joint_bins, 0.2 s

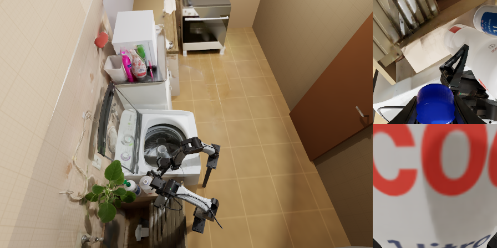R joints 35 125 59 65 -30 -4, 396 153 615, 42 91 -1, 91 -42 7, 77. L joints -8 79 91 -85 1 -94, 263 190 737, 28 -7 -96, 96 -6 29, 30. Camera 59 395 1939, 14 -50 -85, -96 -27 0

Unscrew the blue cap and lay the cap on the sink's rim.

128 128 129 125 128 130 152 128 125 110 136 129 148 38
